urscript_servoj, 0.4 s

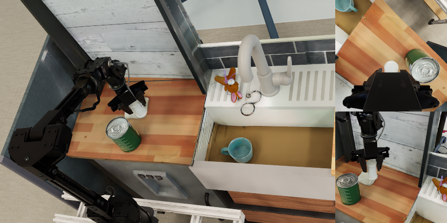R joints 12 -1 26 1 64 144, 265 58 124, 0 1 -100, -73 68 1, 29. Camera -145 -514 875, 41 49 -77, 32 -87 -38
servoj([0.2121, -0.0111, 0.4597, 0.0235, 1.1246, 2.5054])
rq_move(105)

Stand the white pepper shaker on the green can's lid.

servoj([0.4926, -0.0968, 0.5354, 0.0185, 1.1338, 2.7380])
rq_move(173)
